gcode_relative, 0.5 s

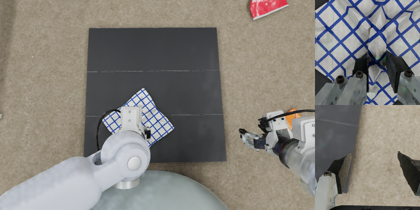R 291 -333 120, 35 3 -94, 8 -100 -1, 64. L 334 14 40, 25 -2 -97, -11 -99 0, 22. Camera 287 -38 732, 17 -3 -99, -9 -100 2

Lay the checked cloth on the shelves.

T1 G91 G1 X0.0 Y0.0 Z0.0 A0.0 B0.0 C0.0 S63.2
T2 G91 G1 X-44.3 Y3.8 Z-0.8 A0.0 B0.0 C0.0 S0.0
